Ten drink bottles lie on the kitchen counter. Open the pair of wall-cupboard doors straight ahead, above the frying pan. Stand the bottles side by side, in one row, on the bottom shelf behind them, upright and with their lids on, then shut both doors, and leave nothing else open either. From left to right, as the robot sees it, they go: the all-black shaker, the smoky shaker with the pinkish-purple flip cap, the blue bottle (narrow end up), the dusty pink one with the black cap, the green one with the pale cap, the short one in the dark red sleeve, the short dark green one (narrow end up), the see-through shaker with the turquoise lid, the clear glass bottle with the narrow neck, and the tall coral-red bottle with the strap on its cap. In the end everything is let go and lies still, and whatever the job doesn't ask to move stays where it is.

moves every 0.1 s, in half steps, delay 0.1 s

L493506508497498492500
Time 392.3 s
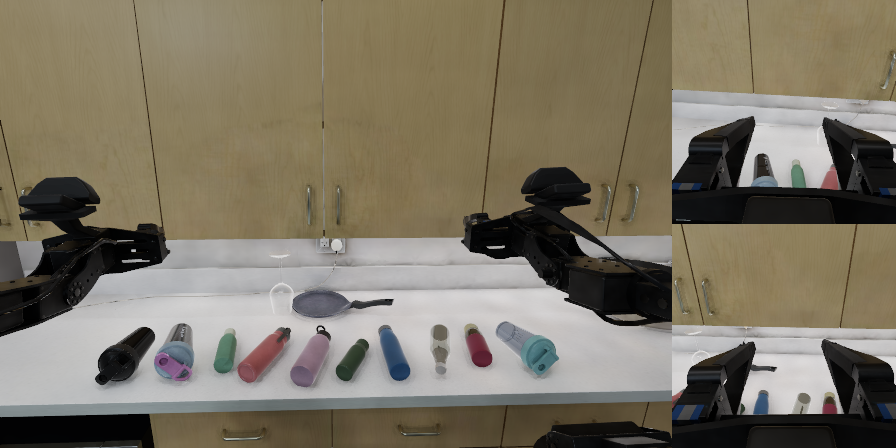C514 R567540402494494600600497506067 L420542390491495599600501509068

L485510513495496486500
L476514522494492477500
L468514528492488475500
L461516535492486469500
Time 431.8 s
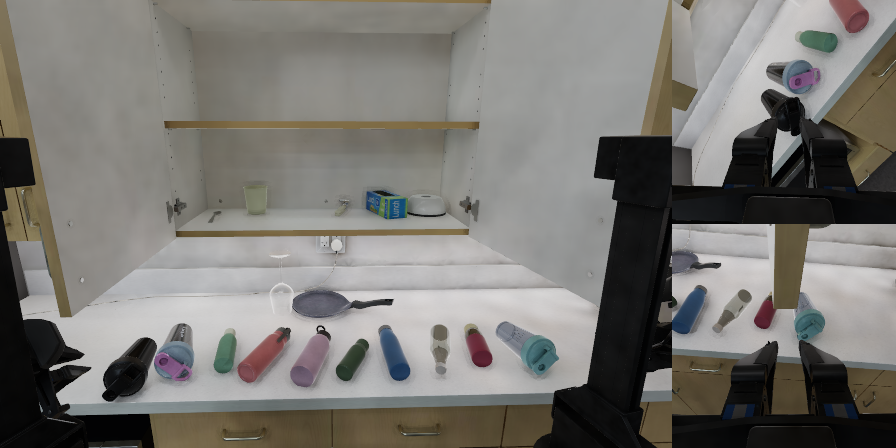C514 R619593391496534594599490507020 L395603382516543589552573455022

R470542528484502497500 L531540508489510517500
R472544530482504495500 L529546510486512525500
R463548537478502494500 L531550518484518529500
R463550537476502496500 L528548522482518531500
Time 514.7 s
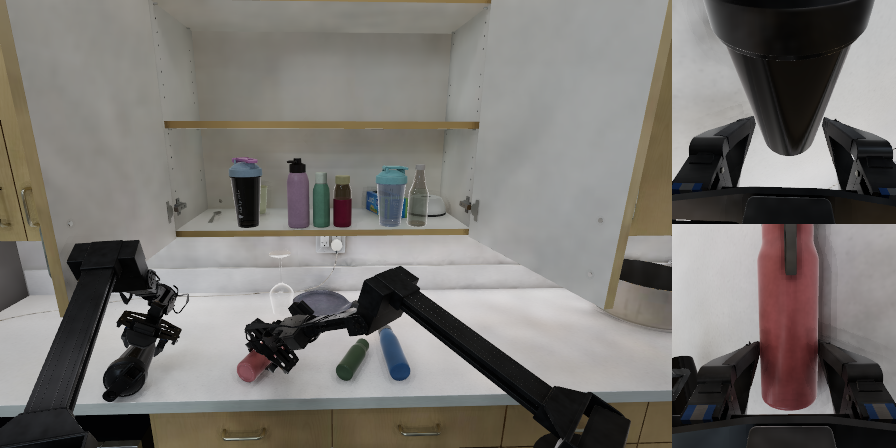C514 R449653457459571558571564471056 L366648458453587516412454489068

R500466500 L514446505504496498490
R500450500 L523424512508494499490
R506432504502500502490 L537420515514486495490
R509416511506498502490 L551426516521480492490
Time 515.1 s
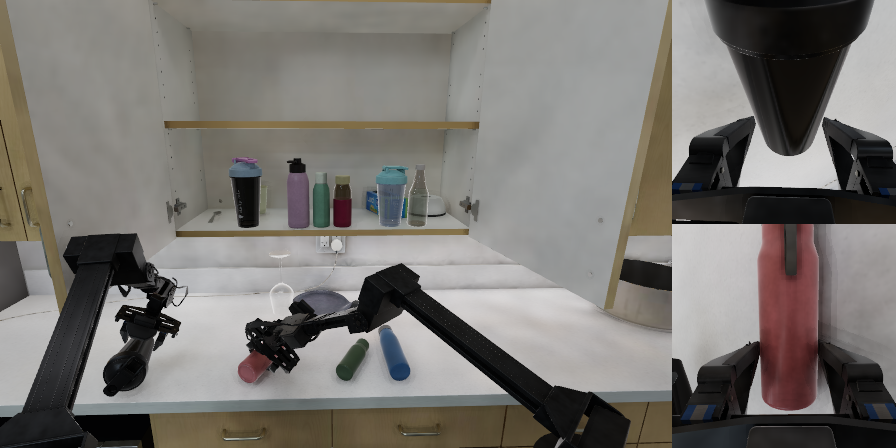C514 R450652456461573556572562470056 L367641457454588514412456484068

R519400517510494505490 L557434516525476488490
R530392524512494505490 L551436514527472486490
R548392532514494505490 L545442511525472484490
R556396530516492503490 L541446513525472484490
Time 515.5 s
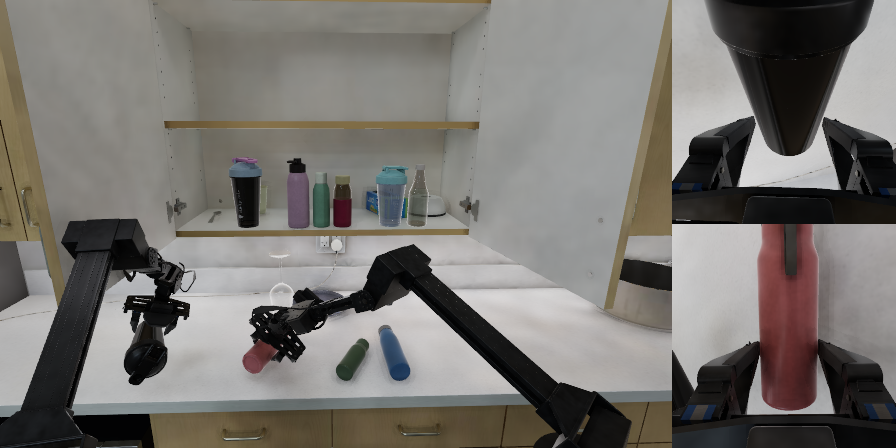C514 R455642457459572556575562476056 L376632457459589518414468460068

R538416523512496505490 L529460510519482489490
R541420519514496503490 L529460512519482487490
R549420516516494503490 L531460510521478486490
R537422515516494503490 L527462512519484489490
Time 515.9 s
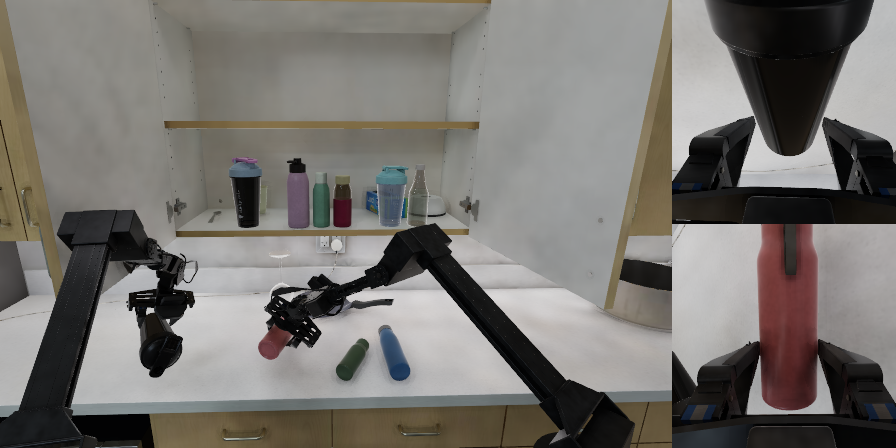C514 R464635459457569558577562483056 L380628457463591521419480444068

R547420518516496503490 L529462512521484488490
R559422514518494501490 L533460512523478486490
R547430514516496503490 L529462512519482487490
R551428516518498503490 L529462512519482487490
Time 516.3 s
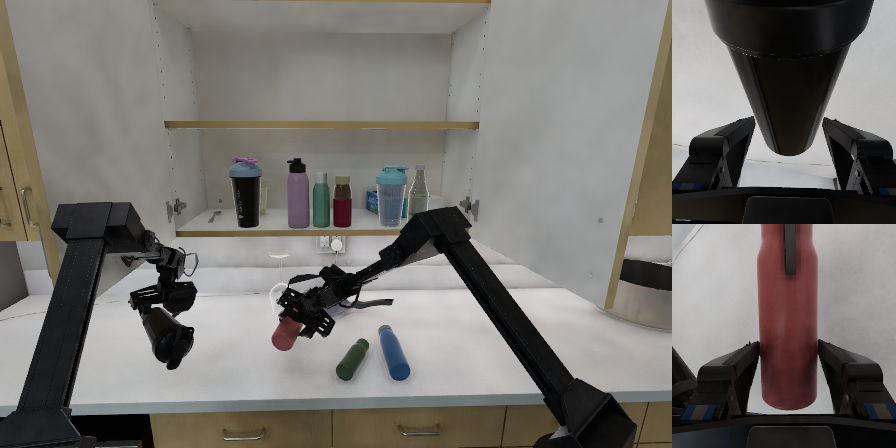C514 R471629460456566561578561490056 L383625458467591525425491434068

R557426510520498501490 L533462510521478484490
R545434509518498503490 L527464512519484487490
R553432512520500501490 L529462512519482485490
R564432509522498500490 L529462510521478484490
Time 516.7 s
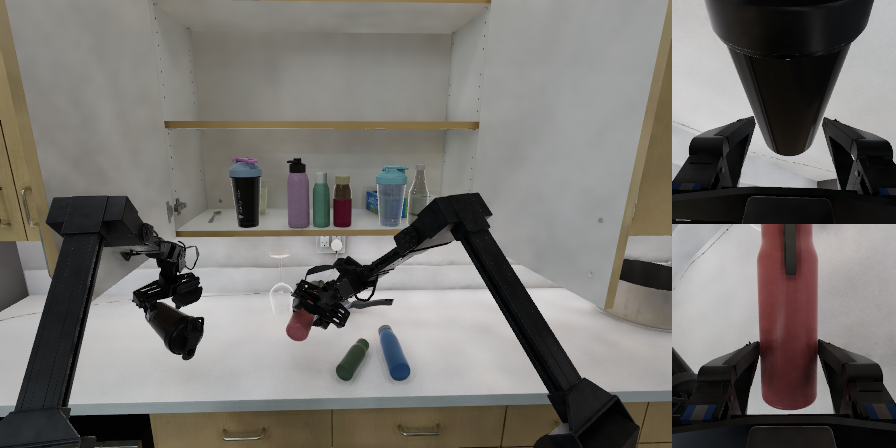C514 R481622461455561566579561498056 L387621458471591529436504424068

R550438506518500499490 L527466510519482487490
R556436508520500499490 L527462512519482485490
R562434503522502498490 L531460512521478484490
R550440504520502499490 L527464512519482485490
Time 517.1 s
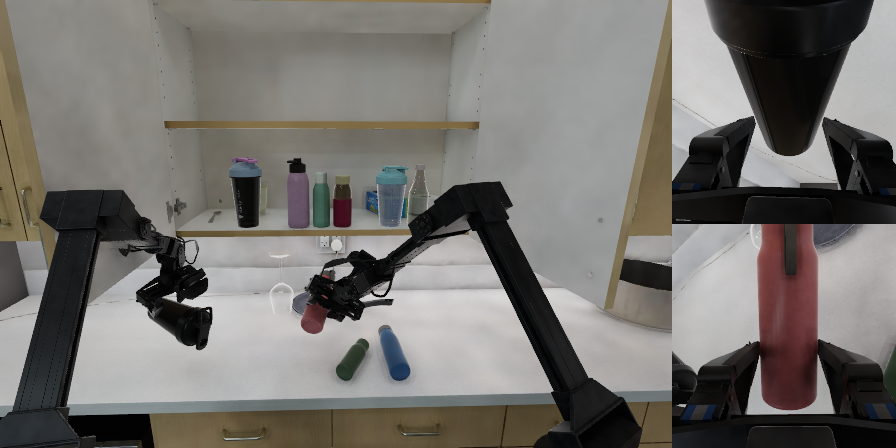C514 R491616461456555571581558506056 L390617458475591534448517416068

R556438506520504499490 L529464512519482485490
R564438503522504498490 L531462510521478482490
R552444502520504499490 L527466510519482485490
R560442504522506498490 L527464512519482483490
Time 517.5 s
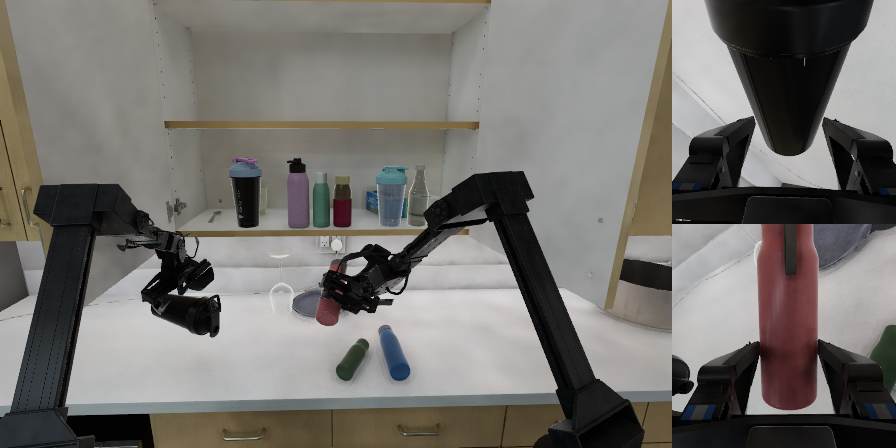C514 R500610462458549576583555511056 L393613459478590539462529412068

R564438501524506496490 L529462512521478482490
R552444502520504497490 L527464512519482485490
R558442504522508498490 L527462512519482483490
R568444503525508494490 L531462510522478480490
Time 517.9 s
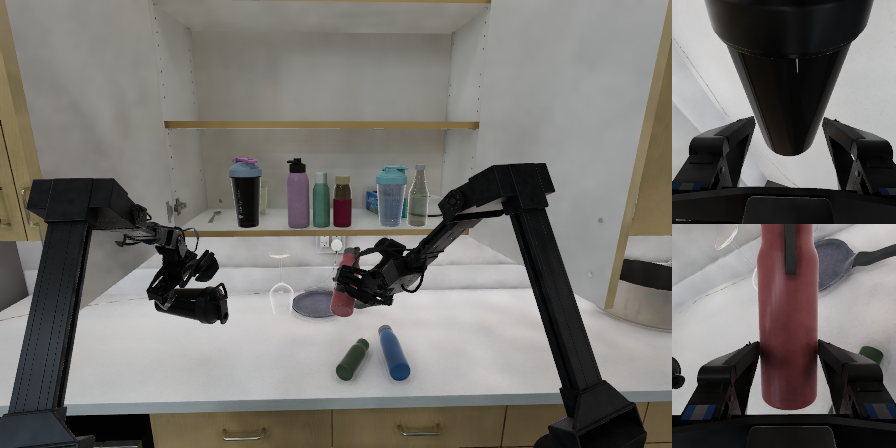C514 R508605462461543581585550514056 L395610459481588543474538411068

R554448502520508497490 L525464512519482483490
R560446506522510496490 L525464512519480483490
R566444509525510494490 L529460510522476480490
R550452506520508495490 L525464510517484483490
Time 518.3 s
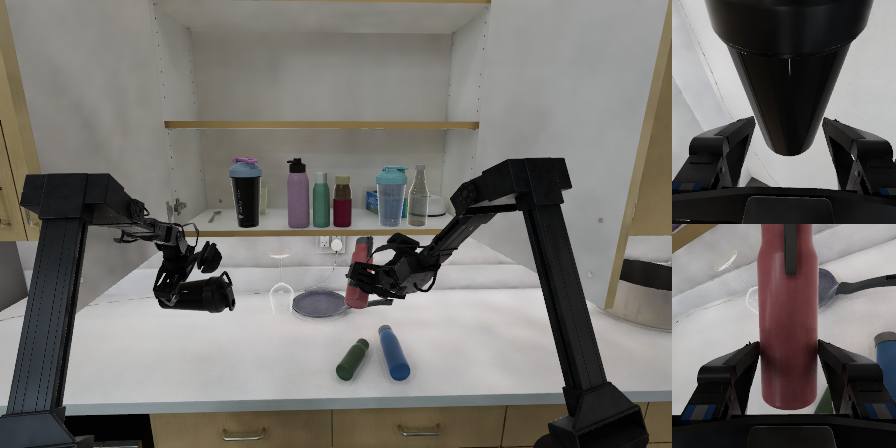C514 R517599463466535587588544517056 L398607460484586548491548412068

R557450512520512495490 L527462512519484481490
R563446515525512494490 L529462512522476478490
R549454510518510495490 L525466512517482483490
R557450512520512495490 L527462512519482481490
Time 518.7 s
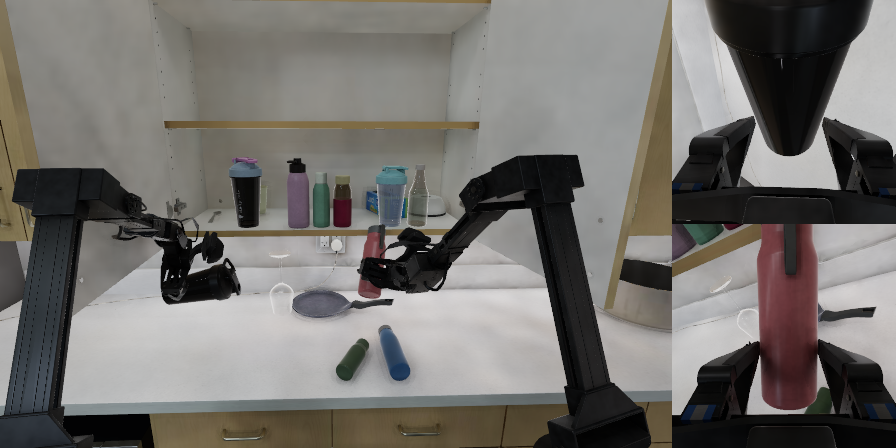C514 R527592466472525593591537517056 L401602461486583554510556418068

R565446517523514494490 L529460512522478476490
R549454514518510495490 L525464510519484481490
R557454514518512495490 L525462512519482481490
R561448519523514492490 L527458512522478476490
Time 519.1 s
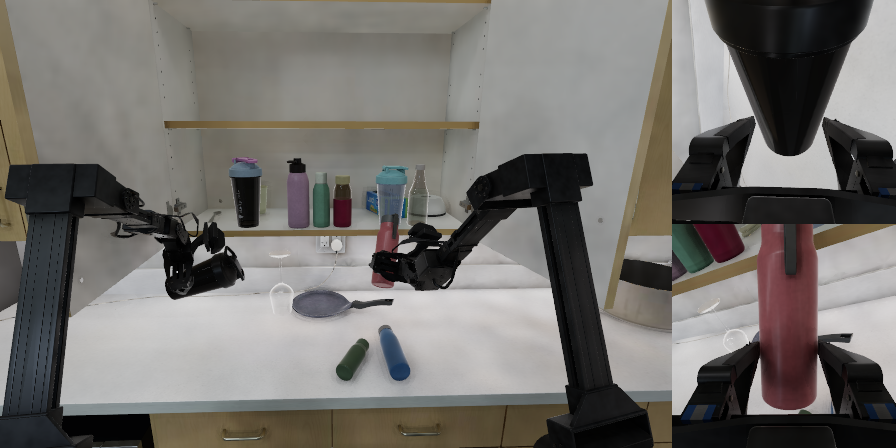C514 R534587469478518596594531516056 L403599461488580559524560424068

R549452514518512495490 L525464512517484481490
R555448518520514495490 L525462512520484479490
R561440523525516494490 L525462512522478476490
R547446520522512496490 L523466512517484481490
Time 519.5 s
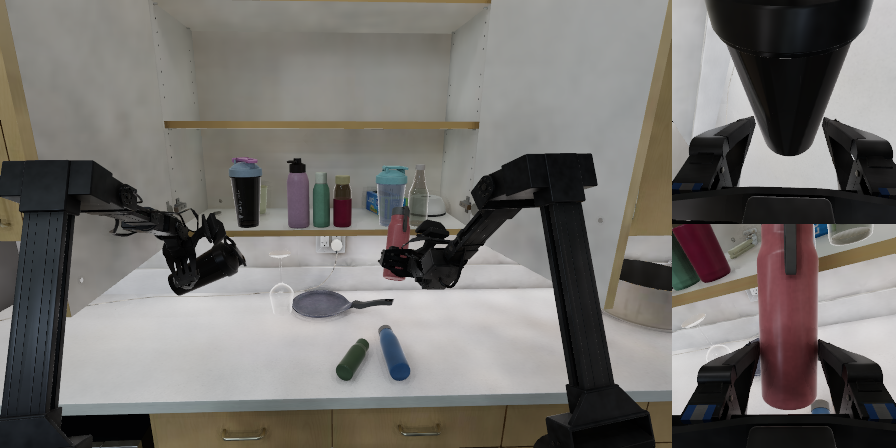C514 R543581472486509599596523512056 L406594462490575565543562434068

R553448520520512495490 L523462514520484479490
R559446522523514494490 L525462512520480475490
R570442529527518490490 L527452516524474470490
R576446530527520490490 L529450516526474468490
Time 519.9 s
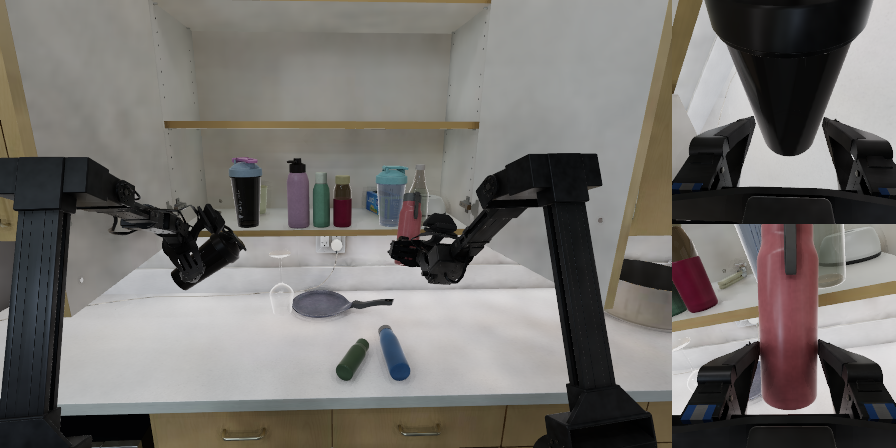C514 R550574475492498600598518509056 L408590463491572569557561445068

R574452530525520490490 L529450520526476468490
R572456529523520490490 L527452520526478468490
R568456529523520492490 L522450522526476468490
R564460527523518492490 L522450522527476466490
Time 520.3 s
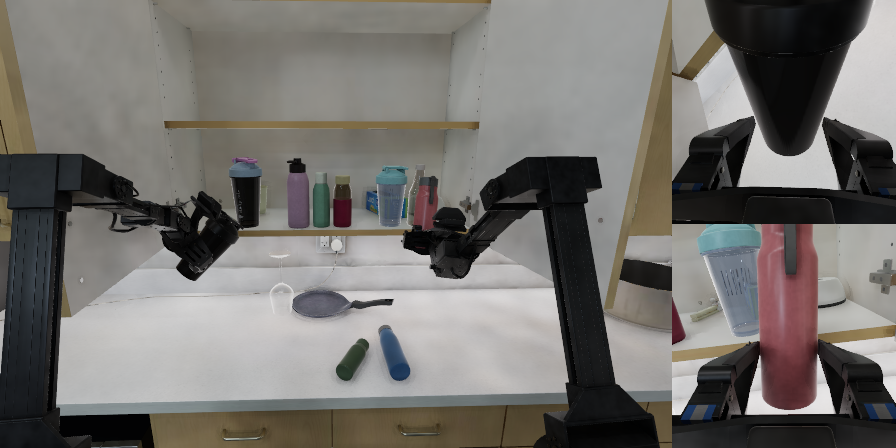C514 R562565480502484599600509500056 L411584466492564576576553463068

R560464525521516493490 L522448524527480466490
R557466522519516493490 L518446525527480466490
R553470522517514493490 L516444527527480466490
R547472520516514495490 L514438531527480466490
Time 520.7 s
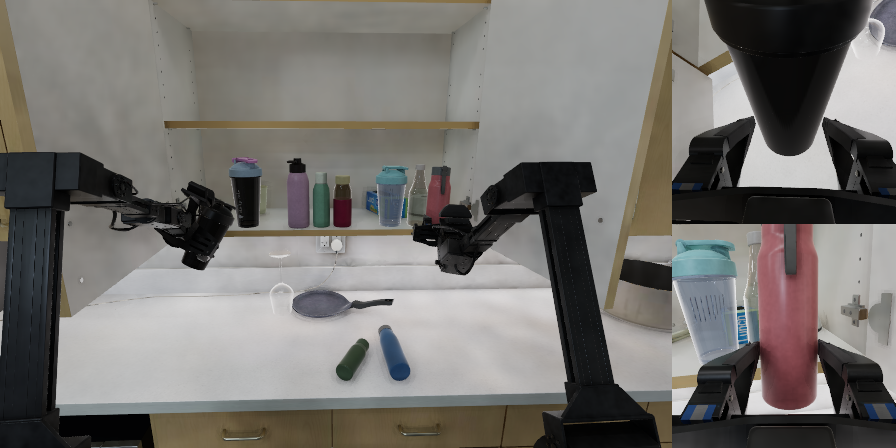C514 R572558485510472595599504491056 L412578469493556583591537483068

R543476517514512495490 L509432535528480468490
R537476515514510497490 L509426541530482468490
R533480512512510497490 L505428540528486472490
R527484510510508499490 L503436538526488476490
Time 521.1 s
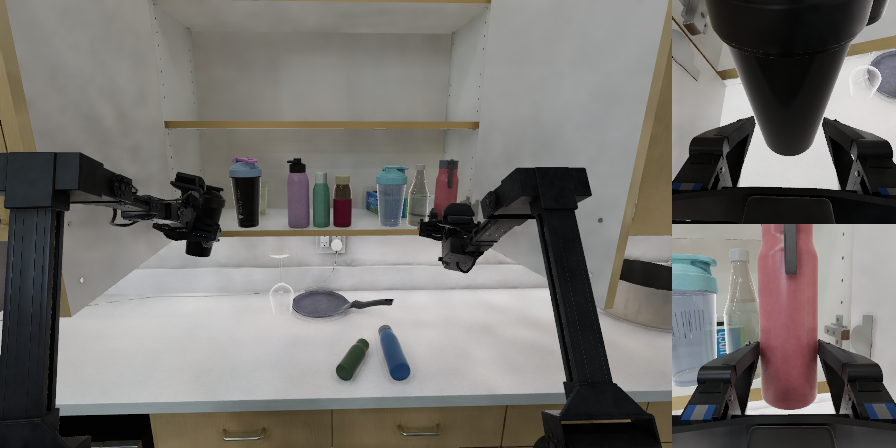C514 R577554488514464592599501485056 L412569474492546588598519498068

R521490508508506499490 L504454530519492483490
R516494503 L502466528515494487490
R512496501 L500470526513496489490
R508496501 L500476526511496491490
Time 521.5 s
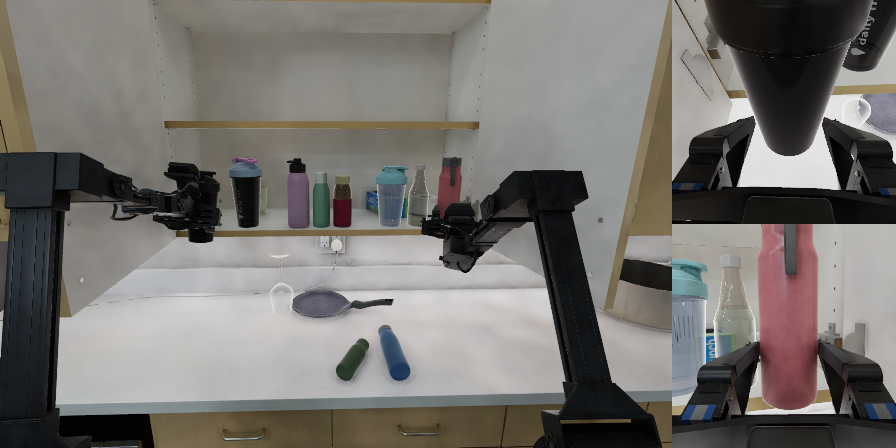C514 R579553489516462591599500483056 L412562477492540591599511504068

R508498501 L500480524511496491490
R508498501 L498482522511496493490
R508498501 L499484520511496493490
R508500501 L498482522511496493490
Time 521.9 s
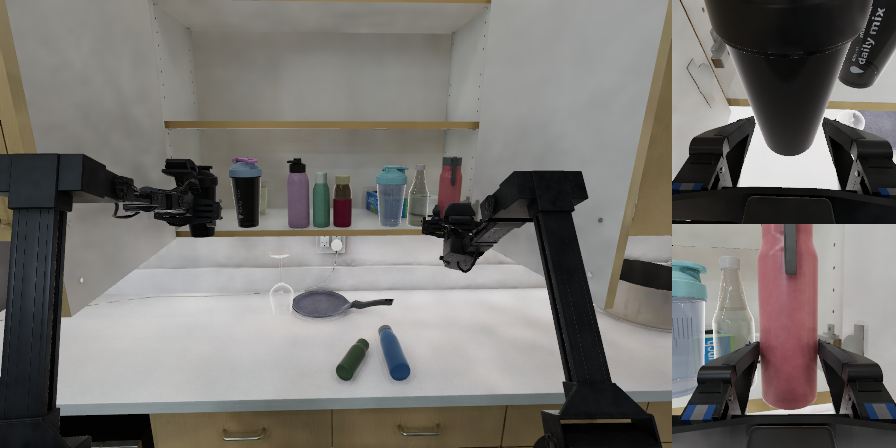C514 R580553489516461591598500482056 L412559479492537592600504507068

L499484520508498495490
L499486516508498499490
L499492512
L499498512
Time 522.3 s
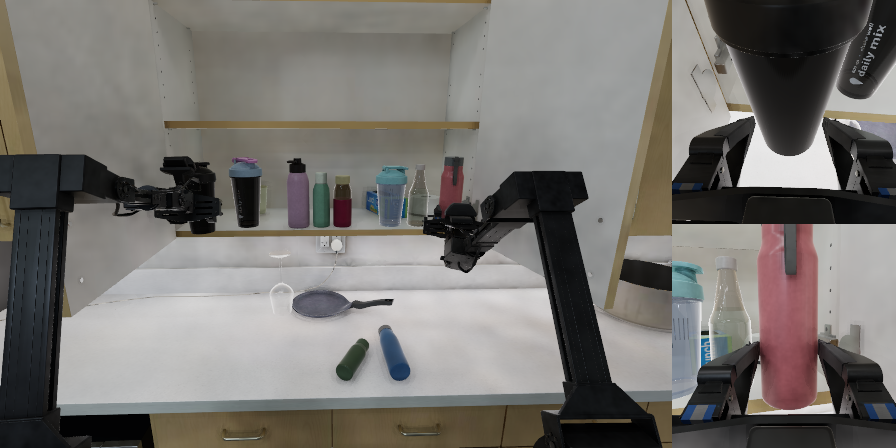C514 R580553489517461591598500482056 L411558480491535593600501509068

L501496510
L501498510
L501496508
L502498506
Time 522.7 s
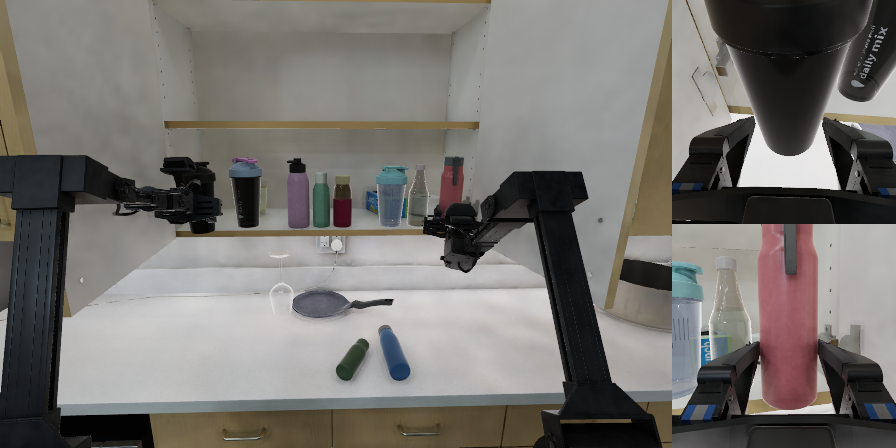C514 R580553489517461591598501482056 L411558481491534593600502509068

L502496504
hold
hold
hold
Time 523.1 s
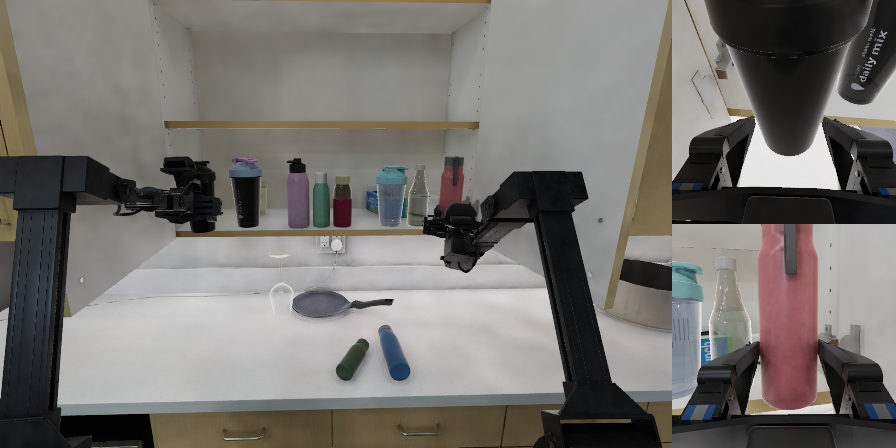C514 R580553489517461591598501482056 L411557481491533594600502509068

R503500516 L500500522
R507500535 L501500546
R512502551 L501500566
R516504559 L501500574
R518502557 L503498568
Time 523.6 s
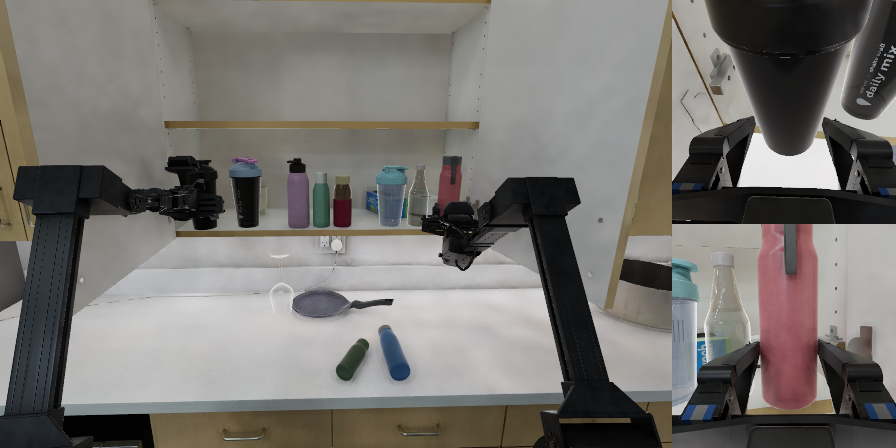C514 R581553497517461590598501483056 L410557492491533594600502509068

R514498555 L505500563
R507500535 L507496539
R506498531 L508494531
R506498531 L508494531
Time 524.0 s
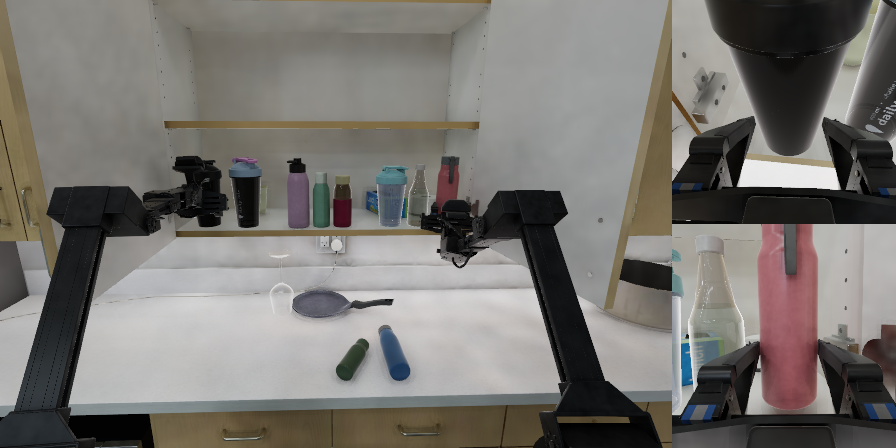C514 R582553504516461591599502483056 L409558500491534594600502510068

R506498523 L508498523
R507500521 L507498519
R507498521 L507494519
R507498517 L509496515
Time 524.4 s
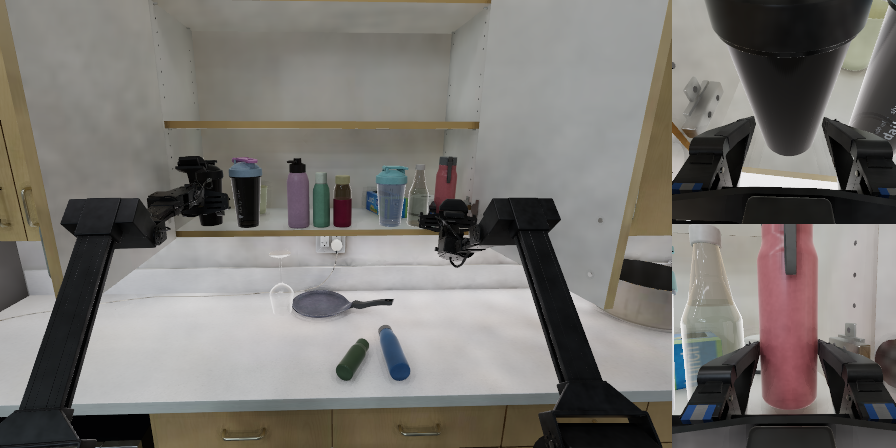C514 R582554509516461591599501483056 L409558505491534594600501510068

R507500513 L509496511
R507502511 L509500511
R507504509 L509498511
R508506507 L508502507
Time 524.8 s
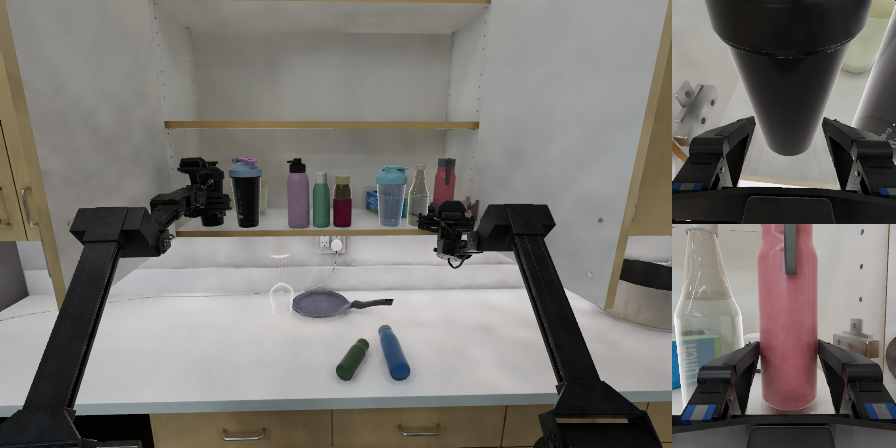C514 R582556511516461591599501483056 L409560507491534594600501510068

R506504502 L508504503
R506502500 L508502503
R506494498 L508502501
R506496498 L508500499
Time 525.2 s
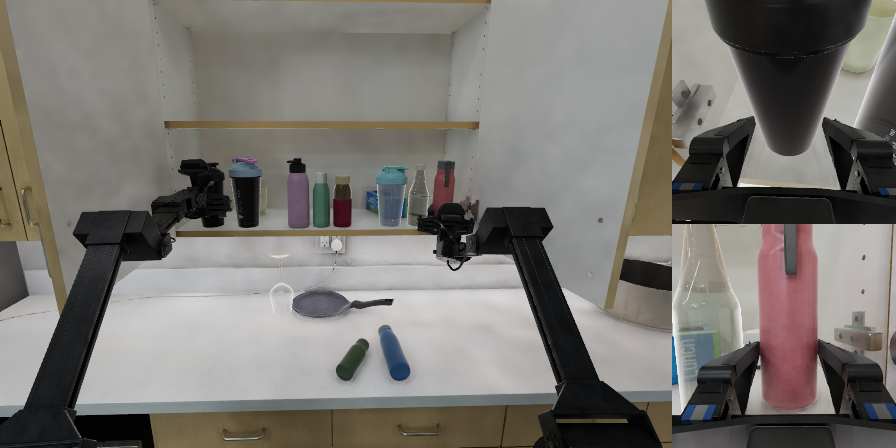C514 R582557512516461591599501483056 L409560507491533594600501509068

R504496498 L508500499
R506496498 L508502499
R506496498 L508502499
R504496500 L508502499
R504496500 L508502499
L506500498
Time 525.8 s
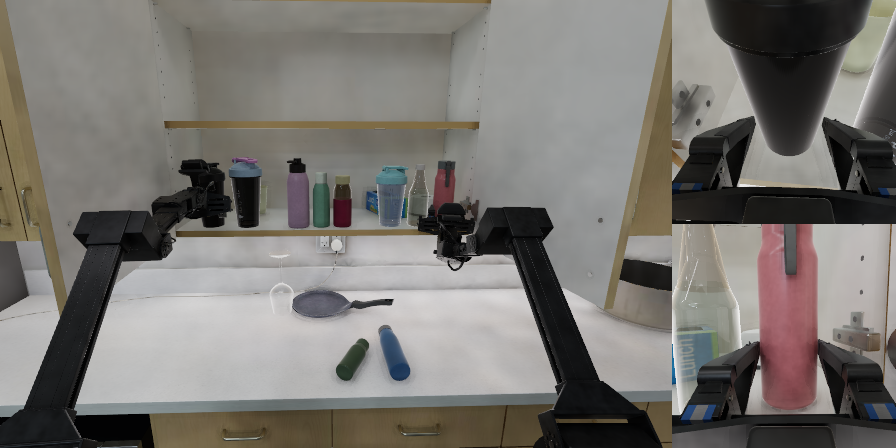C514 R583557512517461591598501482056 L409561507491533594600502509068

R502496500 L506498498
L506498498
L506498498
L506502498
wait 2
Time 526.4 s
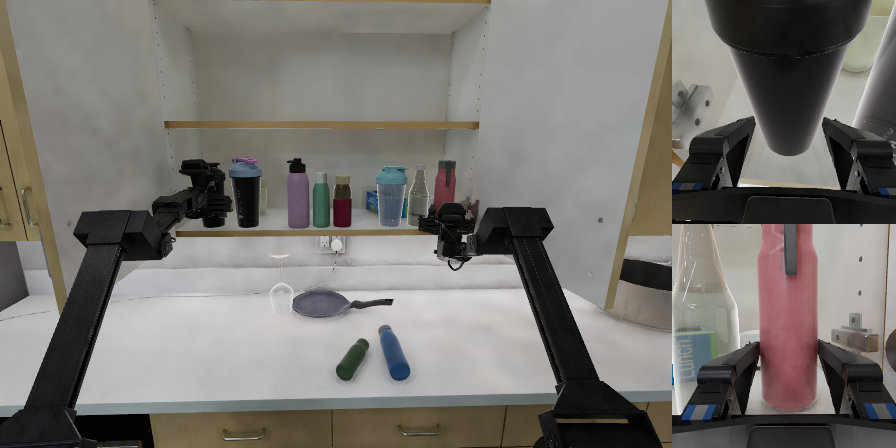C514 R583557512517461591598501482056 L410561507491533594600502509068

hold
hold
R498498500500500500514 L500500500498502500514
R498498500500500500513
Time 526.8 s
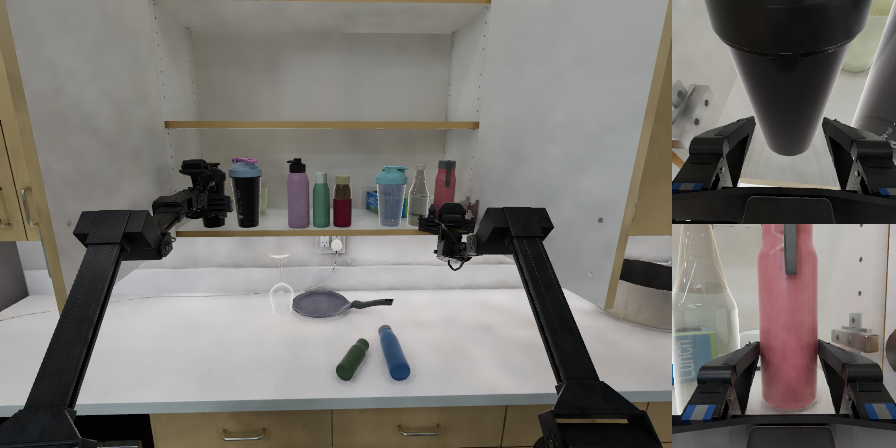C514 R583557512517461591598501482057 L410561507491534594600502508068

R498498500500500500510
L494492504
L490494503
L492498501
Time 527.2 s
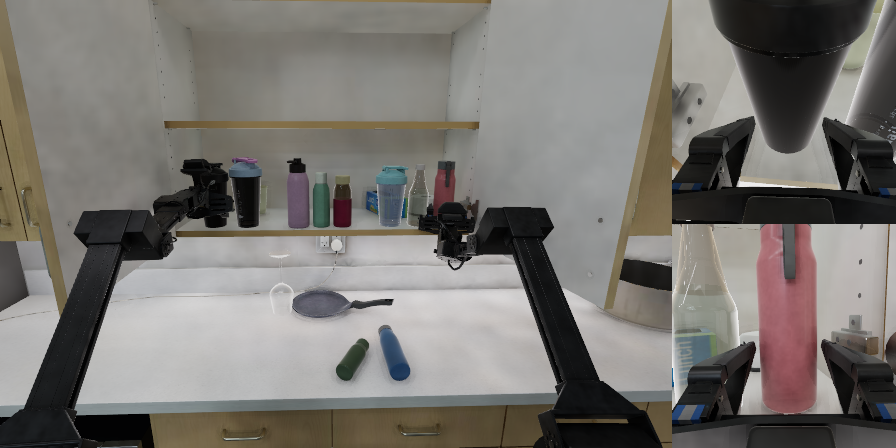C514 R583556512517461590598501482067 L411560507492534594600501508068

L492504501
L492504501
L492504501
R495500488 L494502500
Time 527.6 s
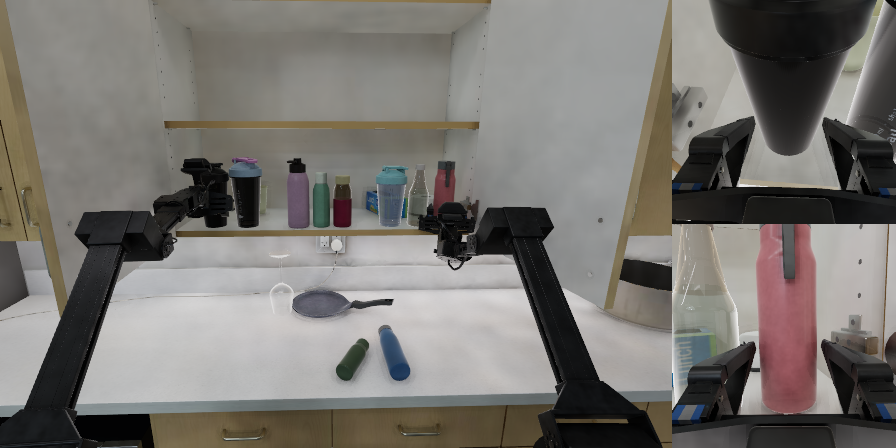C514 R583556512517461590598501482067 L411560507492534594600502507068

R494500475 L494500500
R489490455 L494500500
R486480441
R475486428498496502500 L496506496
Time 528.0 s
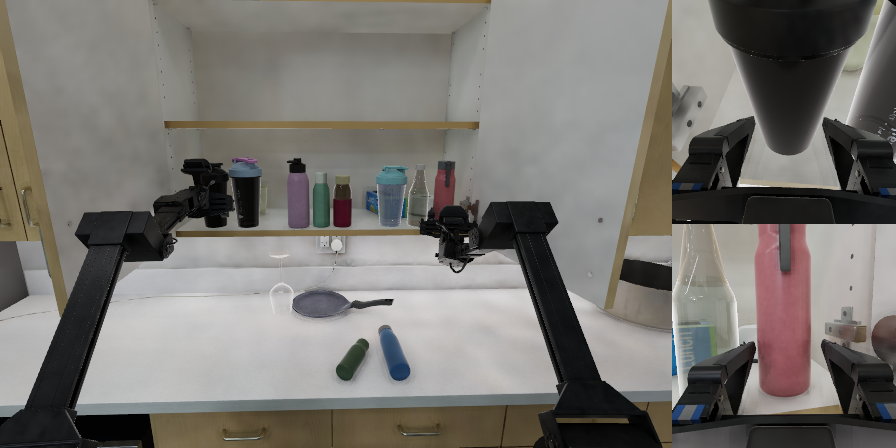C514 R583558507518462591598500481067 L411560507493534594600502507068

R468500421494494502500 L494512494
R471504438494494502500 L497508492
R466526451486492503500 L497488484
R463548457473490506500 L498472478
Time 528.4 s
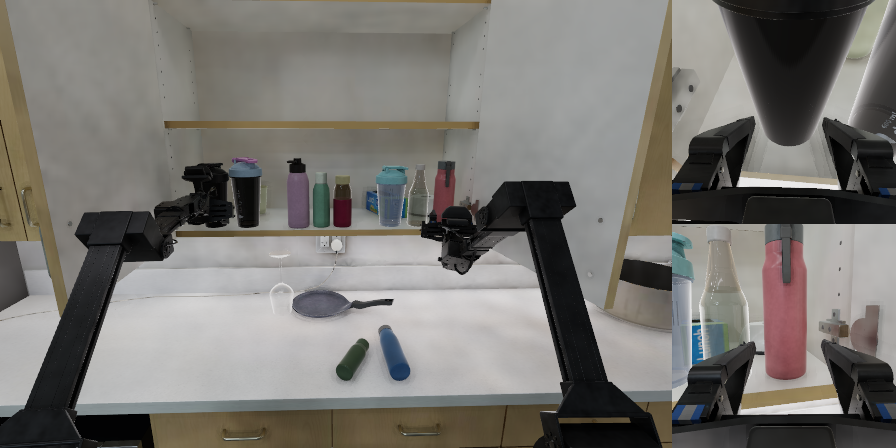C514 R580559495516467593599500483067 L411566507493536593600502507068

R466550465473490506500 L498464478506498500500
R462554469471490506500 L498464468
R462568471467488506500 L501466458
R466556477472490504500 L503464464
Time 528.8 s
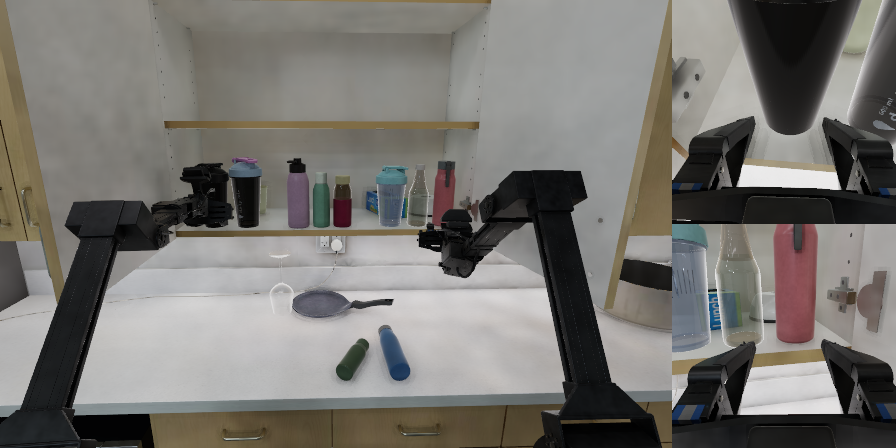C514 R575569489512484598599500488067 L411565502492536593600502508068

R468562476469490506500 L506466450
R464566473467490506500 L509472434500500500500
R468558478474490504500 L508470442
R466560477472490504500 L512490443494502500500
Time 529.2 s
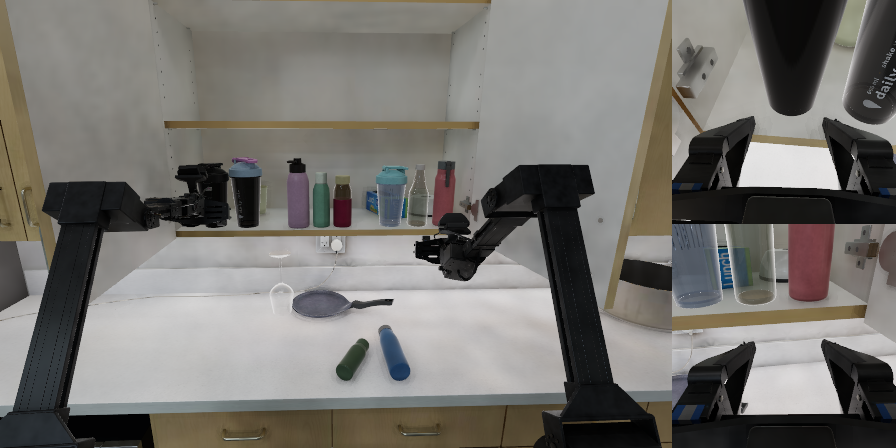C514 R572578485508500600600500492067 L412563495492536593600502508068

R466562475469490506500 L517520437486502499500
R466562475471492506500 L517524439486502499500
R466562473471492506500 L517534439484502499500
R464568471467492506500 L514542441482502499500
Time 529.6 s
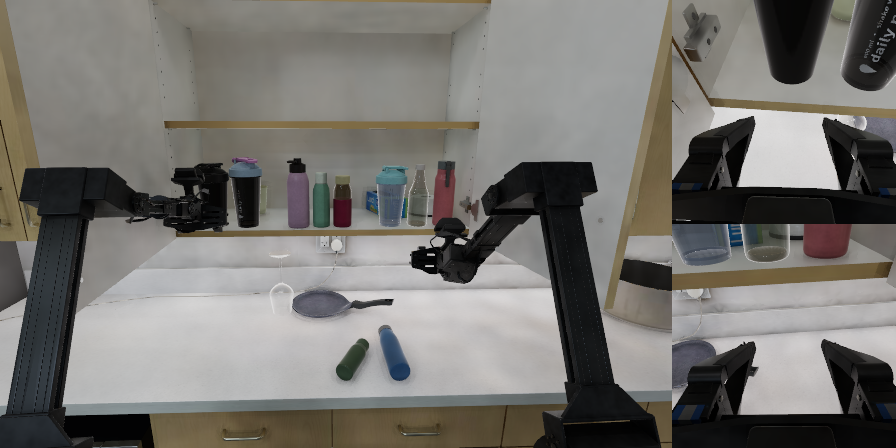C514 R568587482504517599600501496067 L413568486492543590600502508068

R468562472470492504500 L514544445480504499500
R466564469469492506500 L514546447480504499500
R464568467467492506500 L512552443478502496500
R468564470470492504500 L512548449480502497500
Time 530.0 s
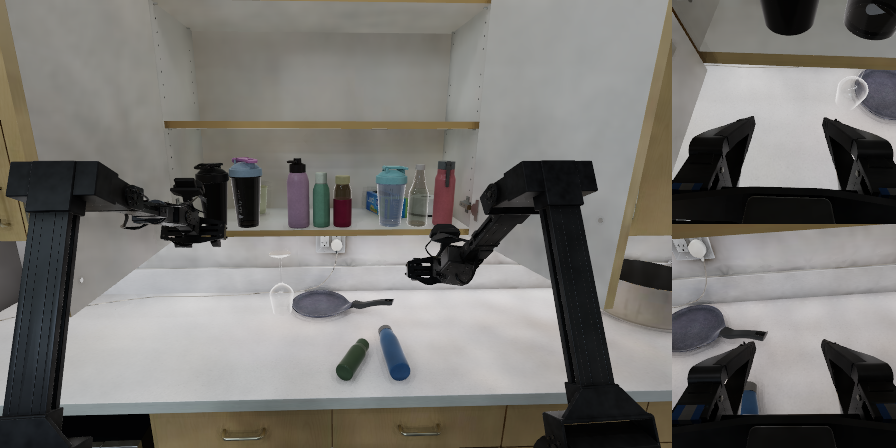C514 R563599477499537593600504500067 L414579476494555583600502506068

R466564467470492504500 L510550447478502498500
R466568465468492504500 L510556445478502498500
R466566465470492504500 L508552446480502499500
R465570463468494504500 L506552446478502498500
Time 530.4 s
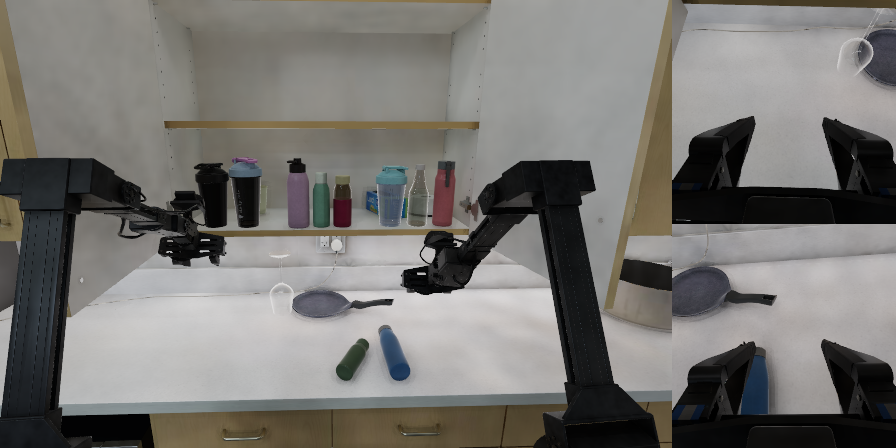C514 R558608472494552585600506503067 L415590468495566575600502504068

R463574461466494503500 L504556442476502498500
R465574461468494504500 L502550448480502499500
R467580459466494503500 L496554446480500499500
R463586457462494503500 L494554443478500498500
